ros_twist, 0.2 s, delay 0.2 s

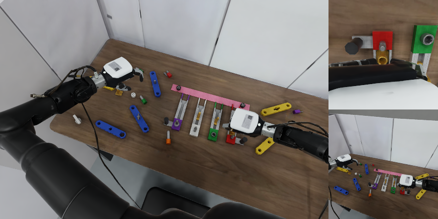R 420 -96 29, 0 1 -100, -1 100 1, 25, tips -45 136 167, -43 176 166, -39 122 101, -55 121 97, -76 122 92. L 447 353 134, 13 -34 -93, 73 -60 32, 48, tips 31 123 178, 29 188 176, 27 120 107, 46 120 106, 67 124 106. Camera 56 99 807, 42 13 -90, 31 -95 0

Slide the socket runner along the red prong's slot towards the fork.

right_twist: {linear: {x: -0.008, y: -0.001, z: 0.034}, angular: {x: 0.00, y: 0.03, z: -0.01}}
right_gripper: {position: 0.032}
right_thumb: {thumb_x: 0.000, thumb_y: 0.000, thumb_z: 0.000}
right_index: {index_x: 0.000, index_y: 0.000, index_z: 0.000}
right_middle: {middle_x: 0.000, middle_y: 0.000, middle_z: 0.000}
right_ring: {ring_x: 0.000, ring_y: 0.000, ring_z: 0.000}
right_little: {little_x: 0.000, little_y: 0.000, little_z: 0.000}
left_twist: {linear: {x: 0.000, y: 0.000, z: 0.000}, angular: {x: 0.00, y: 0.00, z: 0.00}}
left_gripper: {position: 0.045}
left_thumb: {thumb_x: 0.000, thumb_y: 0.000, thumb_z: 0.000}
left_index: {index_x: 0.000, index_y: 0.000, index_z: 0.000}
left_middle: {middle_x: 0.000, middle_y: 0.000, middle_z: 0.000}
left_ring: {ring_x: 0.000, ring_y: 0.000, ring_z: 0.000}
left_little: {little_x: 0.000, little_y: 0.000, little_z: 0.000}
